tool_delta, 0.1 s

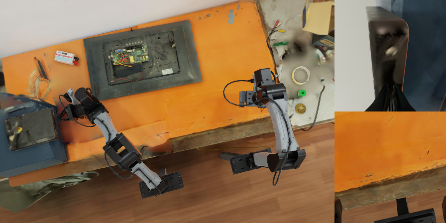R 378 1231 185, -1 100 0, 100 1 -3, 98. L -485 1281 118, -92 20 -33, 20 98 4, 6. Camera 1408, 0 99 11, 100 0 0

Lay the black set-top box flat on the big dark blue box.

R500500500500500500499 L493491532499502501499
